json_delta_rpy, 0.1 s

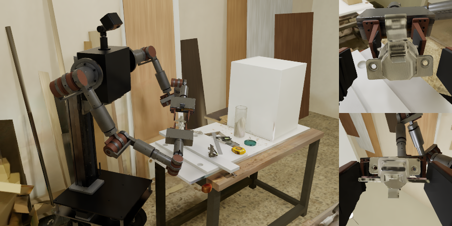R 439 -55 210, -27 94 21, -95 -29 10, 52. L 428 -3 238, 20 -86 -48, -96 -26 7, 69. Camera 941 -1617 887, -32 88 -34, 94 34 0

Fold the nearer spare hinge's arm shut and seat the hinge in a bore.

{"right": {"grip": 0.65}, "left": {"position": {"x": -0.5, "y": 0.9, "z": 2.8}, "grip": 1.00}}
